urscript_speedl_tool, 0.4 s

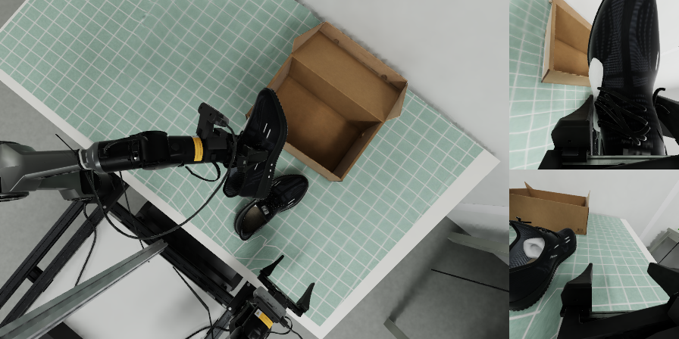R 113 759 -235, 64 38 67, 75 -14 -64, 100. L -7 616 91, 81 57 11, 55 -69 -47, 85. Camera 861, 0 100 6, 100 0 0

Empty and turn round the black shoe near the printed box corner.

speedl(in_tool([0.020, -0.020, -0.006, 0.13, -0.16, 0.18]), a=5) # right
rq_move(0) # right
speedl(in_tool([0.102, 0.058, 0.051, -0.32, 0.34, -0.15]), a=5) # left
rq_move(140) # left
